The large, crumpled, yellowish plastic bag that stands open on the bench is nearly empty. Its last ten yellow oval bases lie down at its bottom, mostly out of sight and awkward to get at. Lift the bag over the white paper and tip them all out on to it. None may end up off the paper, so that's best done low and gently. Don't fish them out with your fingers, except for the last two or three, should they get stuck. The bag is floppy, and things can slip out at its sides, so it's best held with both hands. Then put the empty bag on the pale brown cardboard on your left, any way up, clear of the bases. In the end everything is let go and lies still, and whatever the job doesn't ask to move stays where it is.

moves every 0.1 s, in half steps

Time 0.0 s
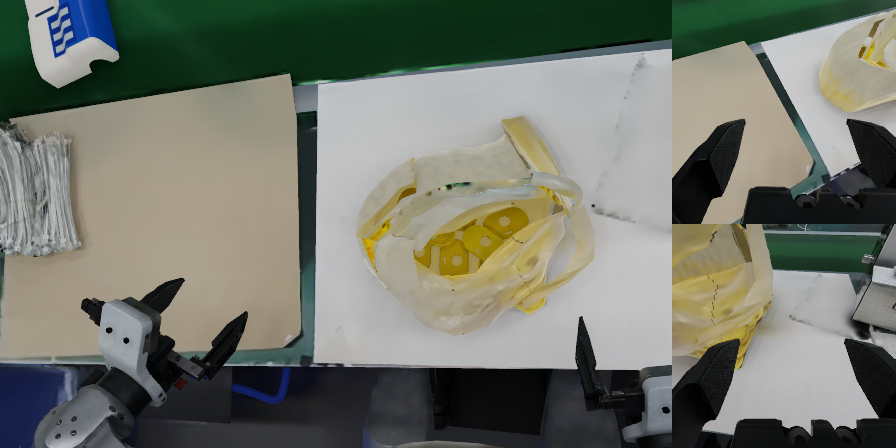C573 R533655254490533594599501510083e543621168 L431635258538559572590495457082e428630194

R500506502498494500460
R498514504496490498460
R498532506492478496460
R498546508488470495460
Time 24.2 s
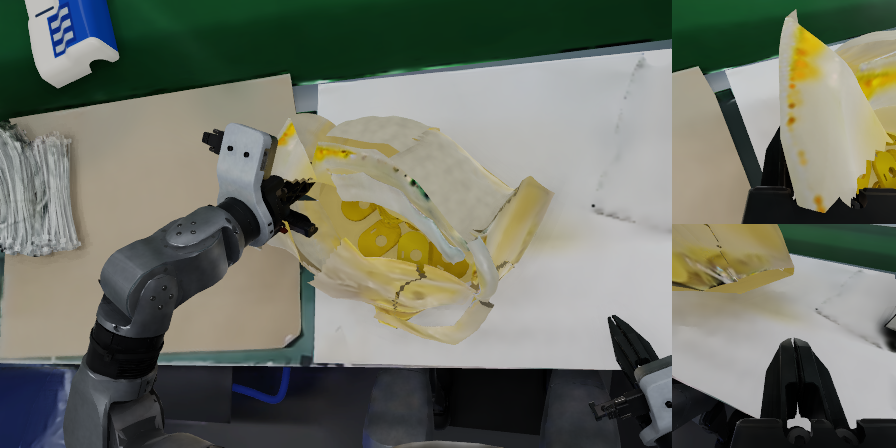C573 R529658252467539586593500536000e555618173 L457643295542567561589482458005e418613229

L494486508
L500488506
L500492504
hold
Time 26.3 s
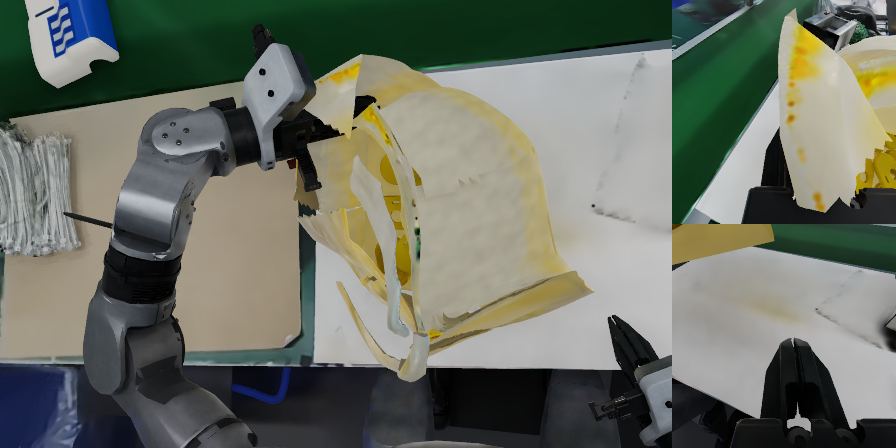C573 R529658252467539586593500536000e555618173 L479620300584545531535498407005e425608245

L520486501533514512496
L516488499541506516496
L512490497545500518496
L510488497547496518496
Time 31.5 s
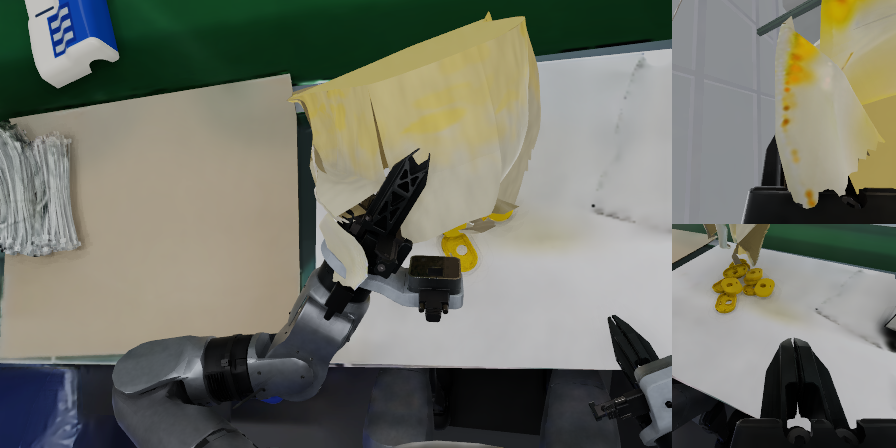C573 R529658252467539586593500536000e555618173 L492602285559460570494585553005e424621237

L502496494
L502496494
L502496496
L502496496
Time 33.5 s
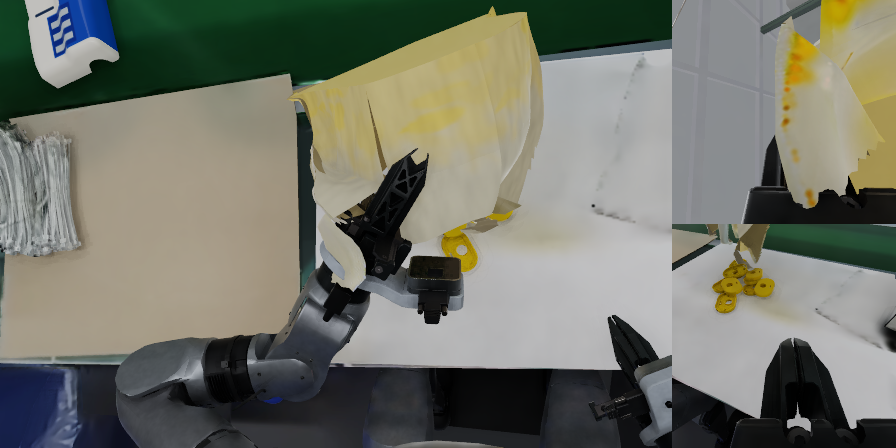C573 R529658252467539586593500536000e555618173 L492600285558458570497584553005e424622236

L481458527497494480496
L468454532498490470496
L458456532498486464496
L455470524502486466496
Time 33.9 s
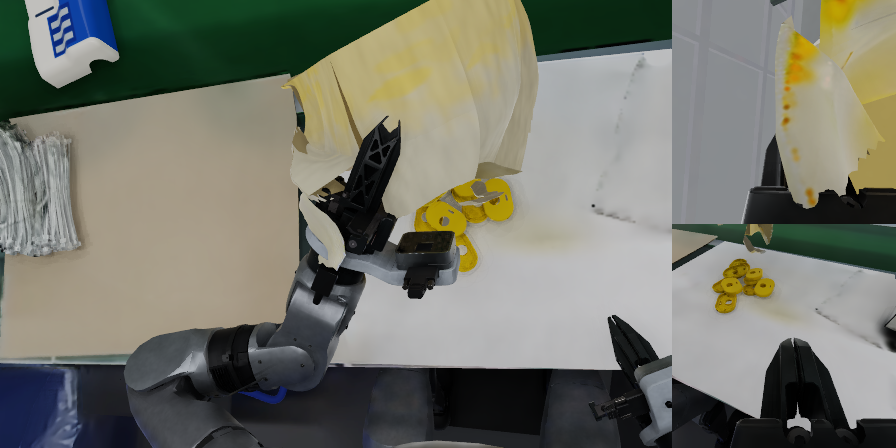C573 R529658252467539586593500536000e555618173 L487593289546450573508584553005e426623238

L457484518502486472496
L461494512505488476496
L468496510505492480496e509526487
L468498508503492480496e511528483
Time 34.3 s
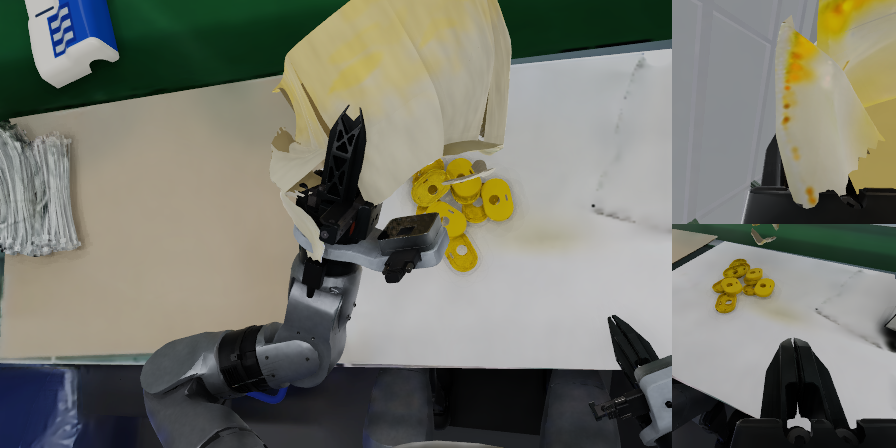C573 R529658252467539586593500536000e555618173 L481592291533443575517582555005e428627237

L468500506505492480496
L466500504505492478496
L468502506503492480496
L468506506501494478496
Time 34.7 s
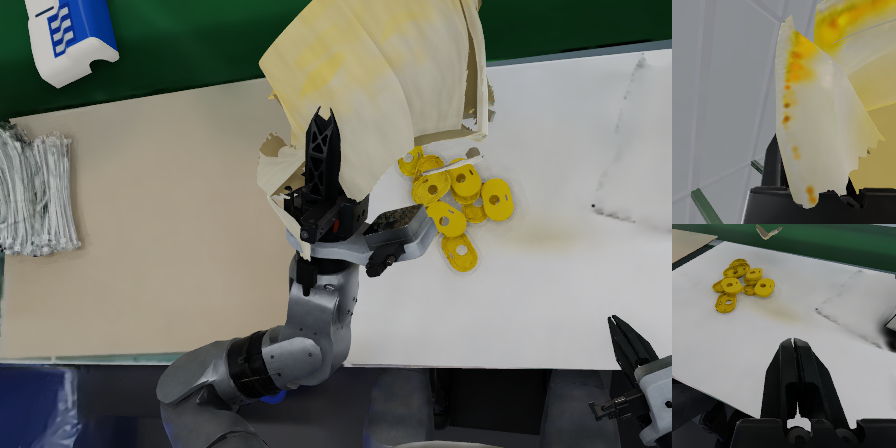C573 R529658252467539586593500536000e555618173 L475592292522438575524578558005e430632234

L466508504501494478496
L466512504499494476496
L468510502499496478496
L470510502497498478496
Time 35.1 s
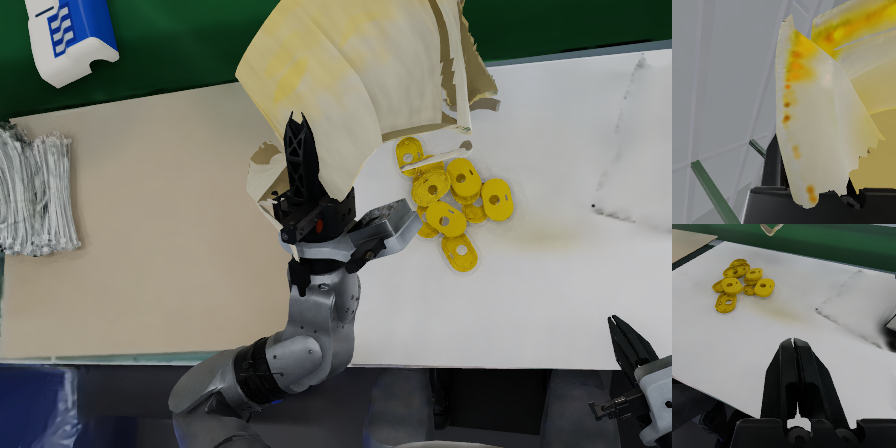C573 R529658252467539586593500536000e555618173 L469594292510436576531575559005e431635231

L470512502495498478496
L470512502495498476496
L470512500497498474496
L470514500497500476496
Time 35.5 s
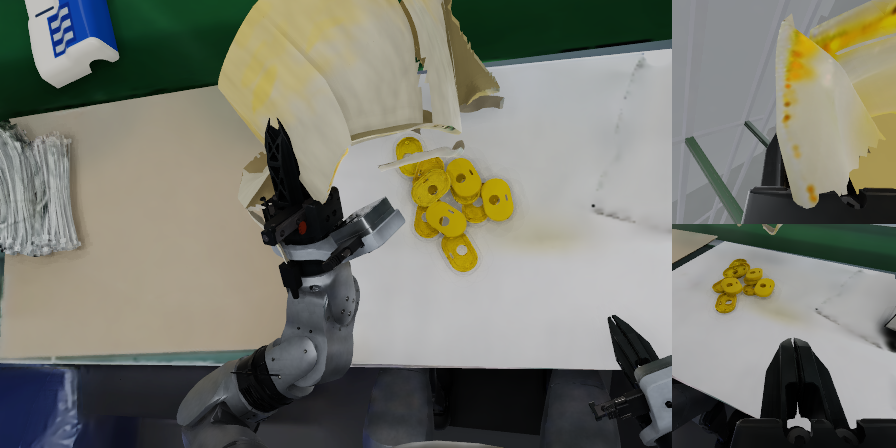C573 R529658252467539586593500536000e555618173 L463597293499438578539572558005e433637228

L472514500497500476496
L472514500495500476496e515518477
L472514500495498474496e517520479
L470514500495498476496
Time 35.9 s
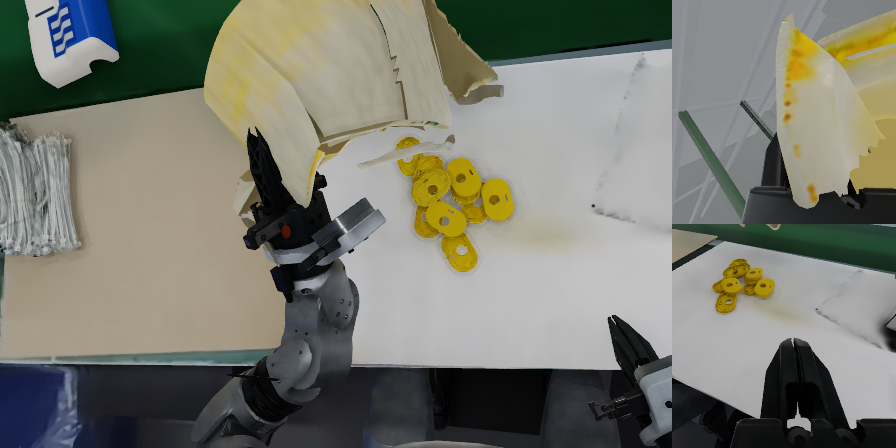C573 R529658252467539586593500536000e555618173 L457600293488441580548567557005e435640224

L472514501495500476496
L472514500495500476496
L474514499497500474496
L474514497497500474496
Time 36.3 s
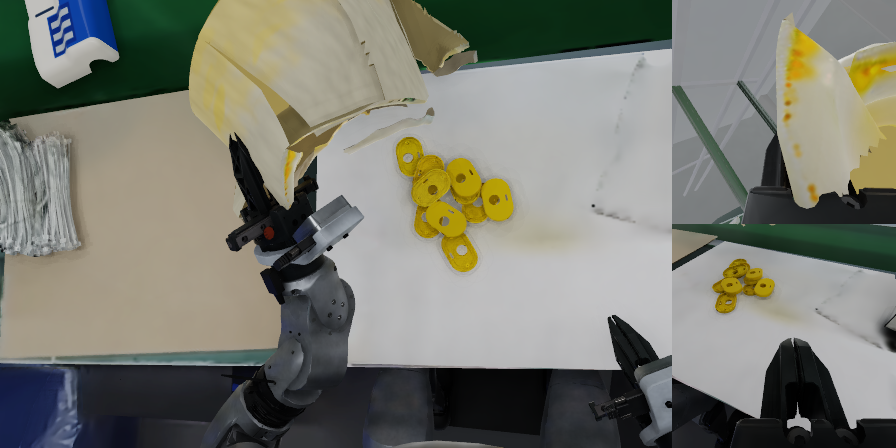C573 R529658252467539586593500536000e555618173 L452603293478445581555562556005e436642221

L474514499497502474496
L474516499495502476496
L474514499497502476496
L474514499495500474496
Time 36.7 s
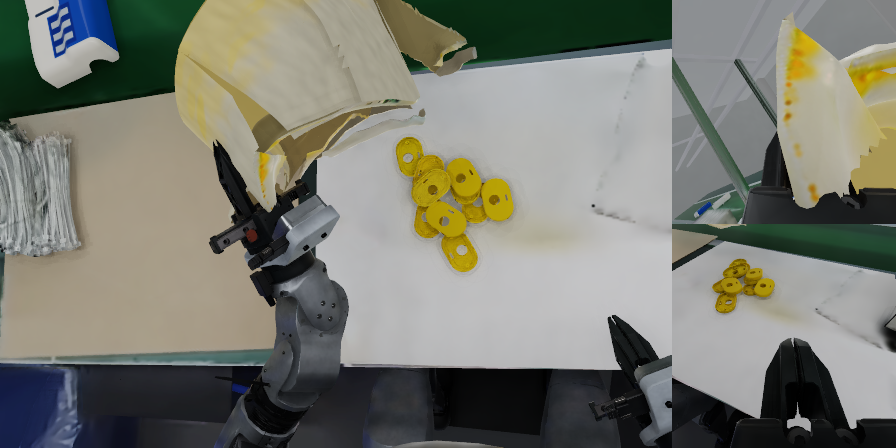C573 R529658252467539586593500536000e555618173 L446605293470451582562555556005e438643218

L476514499497500474496
L476516499495500474496
L476520501495500474496
L476516501495502474496
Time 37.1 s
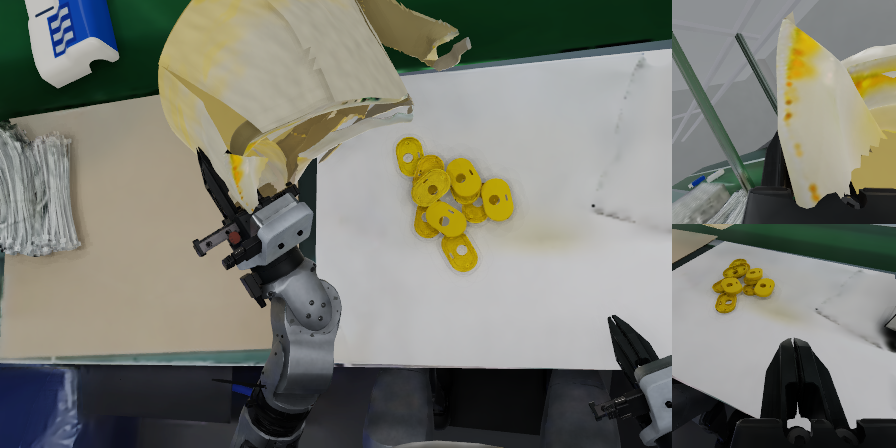C573 R529658252467539586593500536000e555618173 L440608293461458582567547557005e441644217

L478518501495502476496
L478516499495502476496
L478518501495502476496
L488512501497504482496
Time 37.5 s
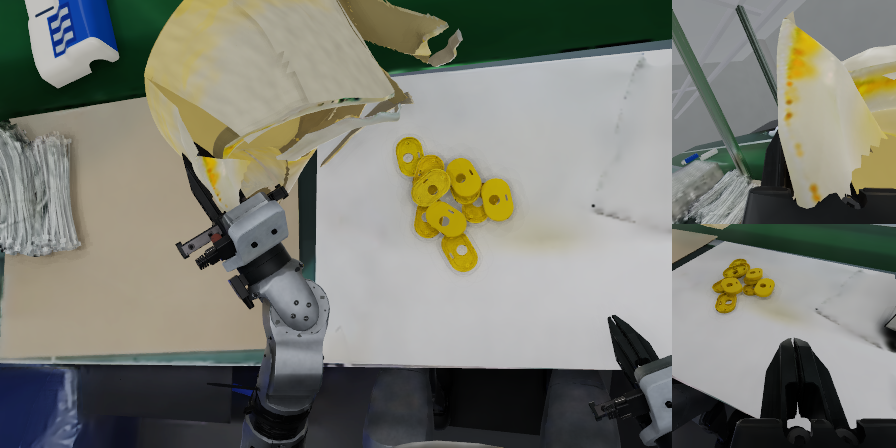C573 R529658252467539586593500536000e555618173 L435611292454466582572540557005e443645216

L488514501495504484496
L488516501495504482496
L482518499493504480496e516506493
L480522499493504478496
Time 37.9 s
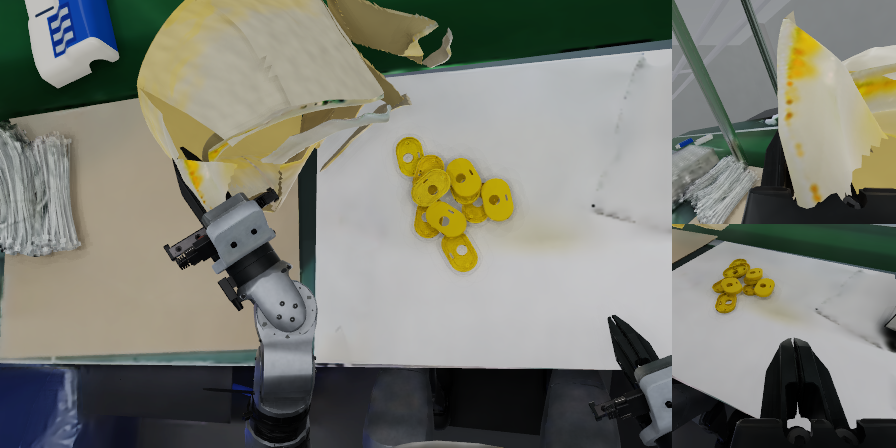C573 R529658252467539586593500536000e555618173 L431613292450473582575535557005e444646215

L482518499493504480496
L484518499493504482496
L484518499491504484496
L484520499491504484496
